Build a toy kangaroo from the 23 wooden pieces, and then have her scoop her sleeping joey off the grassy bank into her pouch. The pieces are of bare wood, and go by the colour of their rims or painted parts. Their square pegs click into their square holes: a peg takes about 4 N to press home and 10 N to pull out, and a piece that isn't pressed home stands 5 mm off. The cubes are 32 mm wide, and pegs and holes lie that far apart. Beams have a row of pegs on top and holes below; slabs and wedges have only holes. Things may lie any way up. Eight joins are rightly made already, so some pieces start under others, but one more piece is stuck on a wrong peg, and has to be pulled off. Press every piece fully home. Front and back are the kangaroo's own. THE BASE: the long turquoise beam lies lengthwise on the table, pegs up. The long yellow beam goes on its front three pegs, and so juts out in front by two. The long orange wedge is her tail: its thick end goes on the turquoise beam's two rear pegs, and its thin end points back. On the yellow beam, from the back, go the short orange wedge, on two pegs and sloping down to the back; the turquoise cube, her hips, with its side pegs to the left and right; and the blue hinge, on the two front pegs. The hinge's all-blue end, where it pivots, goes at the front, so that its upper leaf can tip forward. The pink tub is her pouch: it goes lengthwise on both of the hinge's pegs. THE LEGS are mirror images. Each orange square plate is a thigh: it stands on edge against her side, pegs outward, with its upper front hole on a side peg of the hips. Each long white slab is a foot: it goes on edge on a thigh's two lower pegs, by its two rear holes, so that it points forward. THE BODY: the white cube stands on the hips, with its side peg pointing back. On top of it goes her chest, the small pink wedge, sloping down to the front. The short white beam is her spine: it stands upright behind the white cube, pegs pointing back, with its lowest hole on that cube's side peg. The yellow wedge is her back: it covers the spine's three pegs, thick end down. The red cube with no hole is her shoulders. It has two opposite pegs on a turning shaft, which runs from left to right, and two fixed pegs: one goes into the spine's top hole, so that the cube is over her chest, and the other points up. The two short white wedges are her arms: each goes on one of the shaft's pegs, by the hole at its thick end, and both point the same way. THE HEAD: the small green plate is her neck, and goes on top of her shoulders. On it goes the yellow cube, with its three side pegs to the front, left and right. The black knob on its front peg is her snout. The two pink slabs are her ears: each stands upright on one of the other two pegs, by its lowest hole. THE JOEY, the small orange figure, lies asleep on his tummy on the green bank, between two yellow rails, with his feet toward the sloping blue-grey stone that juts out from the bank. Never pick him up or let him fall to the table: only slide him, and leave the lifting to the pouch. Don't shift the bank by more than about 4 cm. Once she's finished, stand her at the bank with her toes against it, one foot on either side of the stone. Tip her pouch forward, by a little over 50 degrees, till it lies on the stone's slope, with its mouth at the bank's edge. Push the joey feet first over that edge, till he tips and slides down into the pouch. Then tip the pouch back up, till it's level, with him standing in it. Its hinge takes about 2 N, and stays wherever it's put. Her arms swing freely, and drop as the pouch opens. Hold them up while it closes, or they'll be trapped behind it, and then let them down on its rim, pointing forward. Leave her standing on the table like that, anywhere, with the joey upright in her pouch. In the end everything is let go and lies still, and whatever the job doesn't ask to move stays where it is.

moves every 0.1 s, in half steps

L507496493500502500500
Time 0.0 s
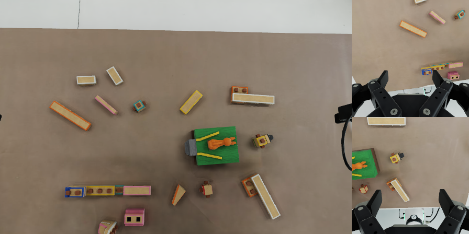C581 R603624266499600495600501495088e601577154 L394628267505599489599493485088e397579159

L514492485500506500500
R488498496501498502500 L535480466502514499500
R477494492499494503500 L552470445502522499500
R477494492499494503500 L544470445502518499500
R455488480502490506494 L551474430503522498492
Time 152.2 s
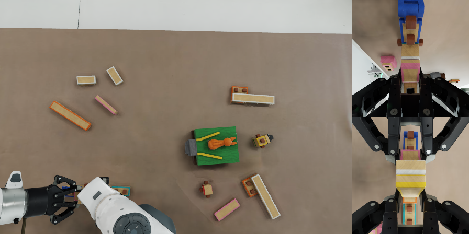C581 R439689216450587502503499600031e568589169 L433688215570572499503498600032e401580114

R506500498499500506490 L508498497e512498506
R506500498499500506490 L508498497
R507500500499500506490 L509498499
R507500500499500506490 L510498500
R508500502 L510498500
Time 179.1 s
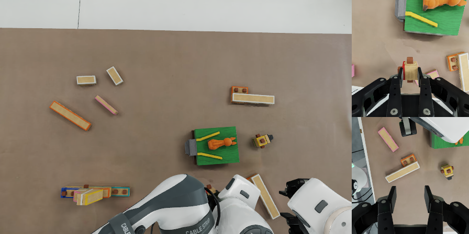C581 R568641219500600500502500600047e603582104 L530676216500600504599499516031e421587170

L508394494491506497490
L507410495491506497490
L501406494491500494490
L494404492490496492490
L494420495491496494490
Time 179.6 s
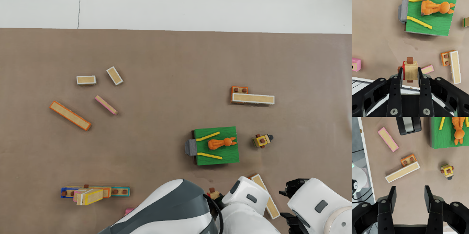C581 R568641219500600500502500600047e603582104 L530662216502600503598497518031e420585165

L479434495490488490490
L470448492489480484490
L454464493490470478490
L440476498493464476490
L433486498496460476490
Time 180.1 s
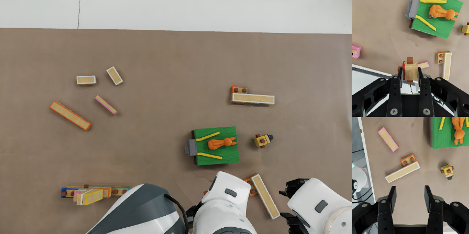C581 R568641219500600500502500600047e603582104 L525655215513599497592489537031e415581154

L427488497497458475490
L430486497497458475490
L432484496497458475490
L435484494496460473490
L439484493493460473490
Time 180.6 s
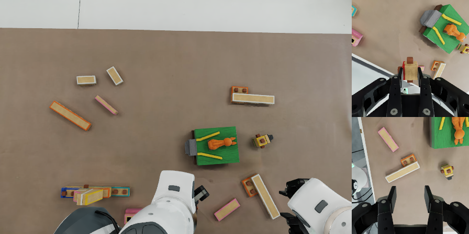C581 R568641219500600500502500600047e603582104 L511655216527596498575481564031e412578132

L443486491491462472490
L446484489489462471490
L451484485487464470490
L454484483486464469490
L456484479484464470490
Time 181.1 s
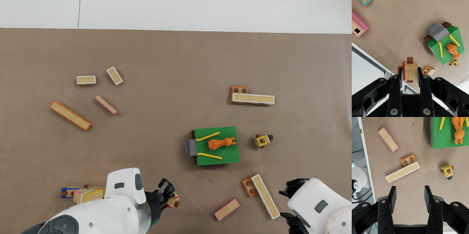C581 R568641219500600500502500600047e603582104 L498655218541591499550479584031e409580118

L460482477481464469490
L461482476479464470490
L463480475477464470490
L465480473474466469490
L465478471473468468490
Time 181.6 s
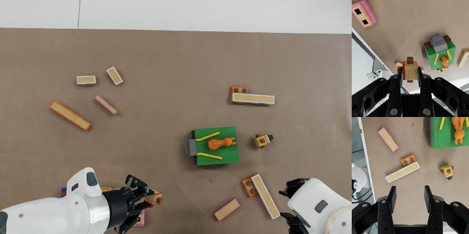C581 R568641219500600500502500600047e603582104 L485655219555584500523485596031e406582109

L465476471471468469490
L465476471471470469490
L466474472468470468490
L467472474468470468490
L465472478467472470490
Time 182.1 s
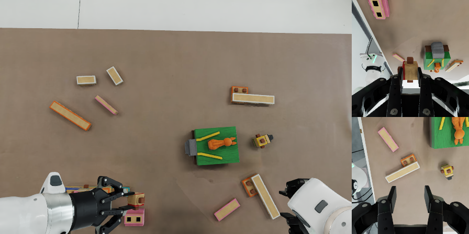C581 R568641219500600500502500600047e603582104 L474656218567574500498503600031e403584104

L465472481467472470490
L463470482466474468490
L463468485466474468490
L462468487466474468490
L463466489466476468490
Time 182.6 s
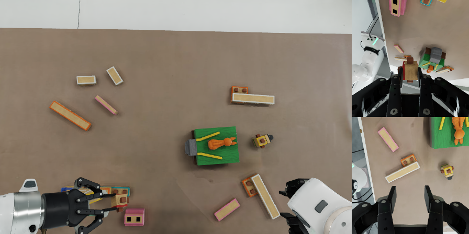C581 R568641219500600500502500600047e603582104 L462656217578563498480527594031e401585102

L462466490464476469490
L462466490463478467490
L464464493464480469490
L471466496468482471490
L478466500473486475490
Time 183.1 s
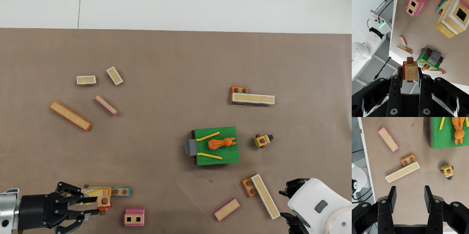C581 R568641219500600500502500600047e603582104 L451655215586551498471551581031e401585102

L493468505482492481490
L496470508486496483490
L498470508487498485490
L495472511486498483490
L494474512486498483490
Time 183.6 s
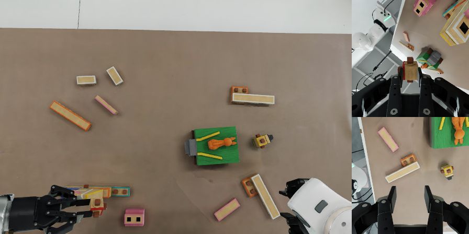C581 R568641219500600500502500600047e603582104 L448654214589545499470561574031e401585103

L492476513486498483490
L490478514484498484490
L496478515488500486490
L500480514493502490490
L506480515497504492490
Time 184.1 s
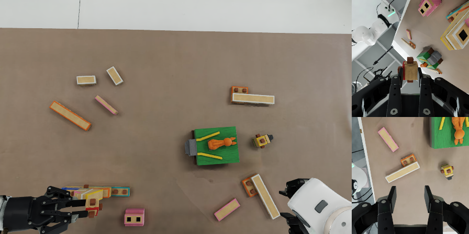C581 R568641219500600500502500600047e603582104 L445654214591541499471567569031e401584104

L507478514497504492490
L507478514500504493490
L507478514500504493490
L506478515500504493490
L504482517
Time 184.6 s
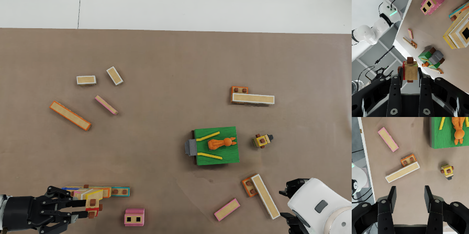C581 R568641219500600500502500600047e603582104 L446653214592539498473568568031e401583105

L503488515
L502494510
L502498503
hold
L504500495
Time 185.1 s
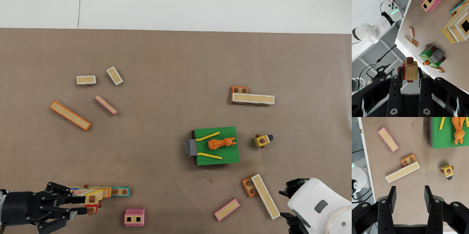C581 R568641219500600500502500600047e603582104 L446652216592538497474568568031e400582109

L504500495
L504500495
L504500495
L502500496
hold
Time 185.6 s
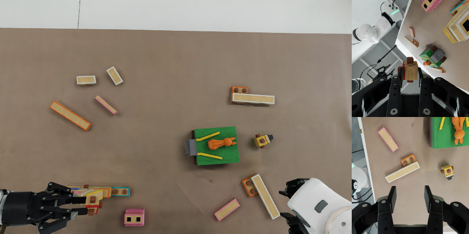C581 R568641219500600500502500600047e603582104 L446651216593538496475568569031e400582109

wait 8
R488496501 L481502496487494495490
R476494500 L462500497474488487490
R447488498499500503500 L447500498463486482490
R420482497 L439500496456488479490
R424482499 L447504500463492485490
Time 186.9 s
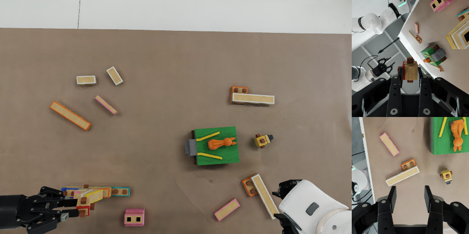C581 R562640219499600501500499600047e603581105 L441650215596529500477579557031e398582109

R417480499499504503500 L448510502462496487490
R411478498498504504500 L449514504462498487490
R403476497497506507500 L445514502459500487490
R426482498498506504500 L453514503468502493490
R423484498498506504507 L449514504468502493490
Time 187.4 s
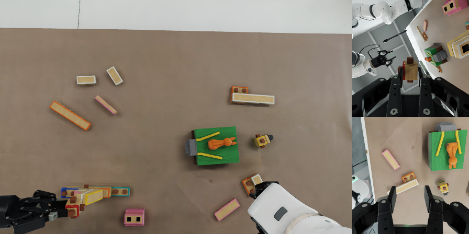C581 R547637219497600501500499600047e601579110 L435650215598518501483589542031e397580114

R417488497498504504507 L445512504465504492490
R403488494496504505507 L439510503462504490490
R395494495499504506505 L433512505459506490490
R391500498499504506505 L430514505458506488490
R391504498497506507505 L430514505458506488490
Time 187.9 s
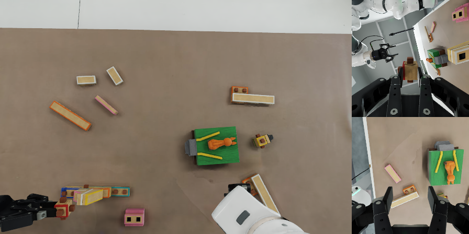C581 R531636218494600501500499600058e599578116 L428650215600509501491596525031e395578121

R391510498497506507500 L433522505460508489490
R392512499498506508500 L437530504464508491490
R392514499498504508500 L439536503464508491490
R420510497497504507500 L451532503472510495490
R422510496497504507500 L457548501478510496490
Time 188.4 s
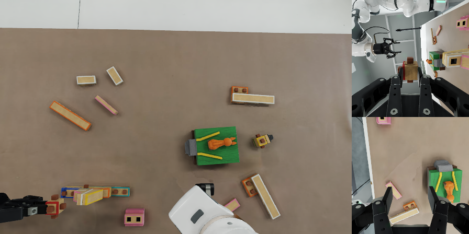C581 R514639218490600501500499600059e596576123 L422653216600502501498600509031e392577132

R416510495497504507500 L461564500482510498490
R402512495498504508500 L462578497482510498490
R422508493499504506500 L464566498486510497490
R418510494497504507500 L466576500490510500490
R414510496497506507500 L470584499493510500490
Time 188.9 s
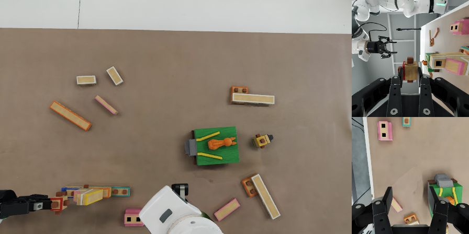C581 R501642217487599501500499600059e593576130 L421662216600500501500600503031e389577142

R403512497497506507500 L472594498496510501490
R423510495498504504500 L472580498496510501490
R420512497499504503500 L474572498497510502490
R418512501501504504500 L479564498497510502490
R406514502 L482562498497510502490
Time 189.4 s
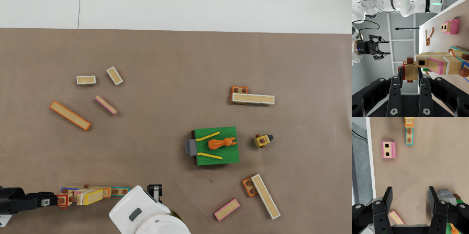C581 R486644216482598499501501600059e589576138 L420672216600500502500600502031e387578152

R429510503 L483550497497512502490
R427518504503502501500 L488542496497512502490
R424524506 L491536497497512502490
R414528506504502502500 L492532496497512502490
R409540502 L493530497497510502490
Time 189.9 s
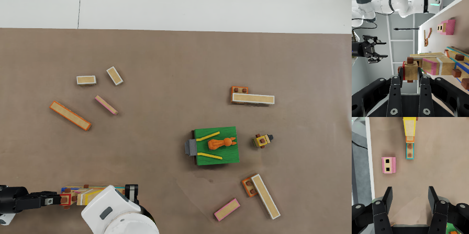C581 R472649215480598499501501600059e584578147 L420675216600500501500600502031e386579156

R407546503504504502500 L493528497497510502490
R410552504502504503500 L493526497497510502490
R410554504 L492524496497510502490
R413556504502502503500 L491524497496510501490
R412556503 L491524497497510499490
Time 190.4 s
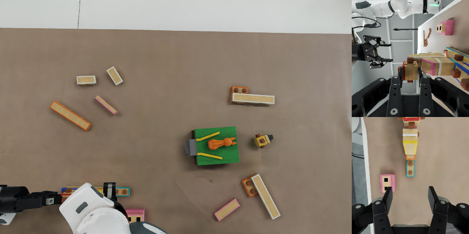C581 R457660215477597499501502600059e577582158 L421676216600500501500600502031e386579156

R412558503503502505500 L491524497497510499490
R415554500503502505500 L491522497497508499490
R423548502505504504500 L491518497497508499490
R439536503 L491510497
R447528505 L493502497
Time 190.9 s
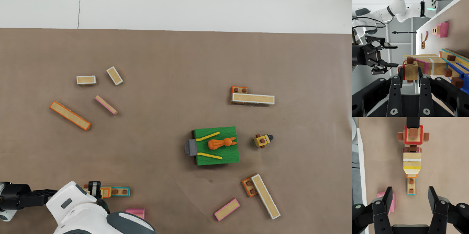C581 R445671214475597498501502600059e570588167 L420679216600501497499600501031e385581161

R457520508 L496496498
R464516508504502502500 L498492497
R469514507 L499492496
R473512507 L499492496
R475510505506504501500 L501494497
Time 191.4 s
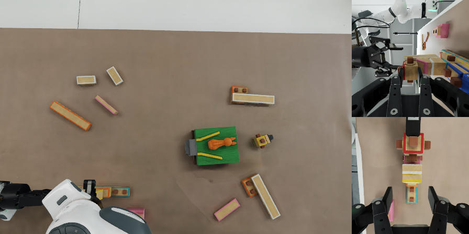C581 R440675214474597498501503600059e566591170 L419679216600500496500600501031e385581162

R477504506506504501500 L501494497
R479506505506504501500 L503496498
R480506506507502500500 L503496498
R482506505507502500500 L503496498
R485502506507504500500 L503496498
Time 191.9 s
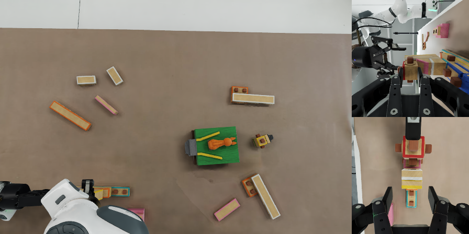C581 R438677214474597498501502600059e565592172 L419679216600500496500600501031e385581162

R486500505506504501500 L503496498
R489496505506504501500 L503496498
R490494507504504499500 L503496498
R492494506504504499500 L502498496
R491494504504502499500
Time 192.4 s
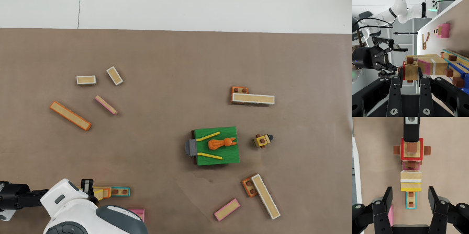C581 R438677215474596499502502600059e564593172 L420678216600500496500600501031e385581161

R492496503
R496498501
L498504501
L499504503
L499504503
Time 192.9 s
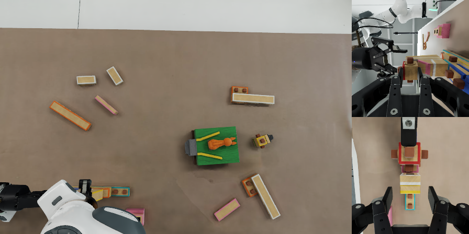C581 R437677215474596500502500600059e564593172 L420678215600500496500600501031e385581161

L499504503
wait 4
R500504500
R497510499
R496516501
R494520499
